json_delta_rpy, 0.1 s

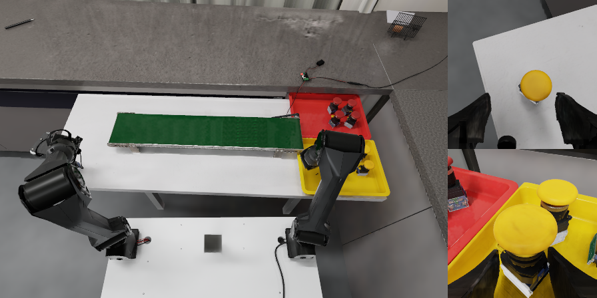R 323 -511 38, 37 -82 -44, -91 -42 0, 44. L 254 517 117, 22 53 -82, 93 -36 2, 55. Camera -153 -37 896, 50 0 -87, -1 -100 0

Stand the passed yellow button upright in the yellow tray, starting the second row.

{"right": {"position": {"x": -0.3, "y": 0.3, "z": -0.6}, "grip": 0.12}, "left": {"position": {"x": -0.5, "y": -0.2, "z": 0.2}, "rotation": {"roll": 0.2, "pitch": 0.1, "yaw": 0.1}, "grip": 0.56}}
